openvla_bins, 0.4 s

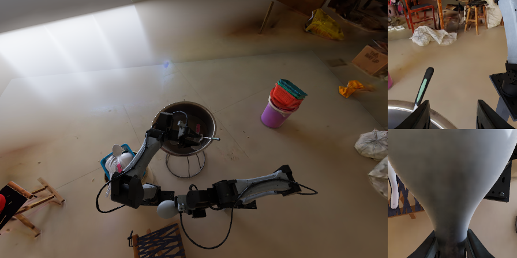R -35 351 699, -60 54 59, -15 -80 58, 23. L 18 53 779, 98 20 9, -13 87 -48, 39. Camera 1352, 0 -52 -85

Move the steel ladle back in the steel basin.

108 169 141 134 140 112 0 136 120 137 140 118 142 104
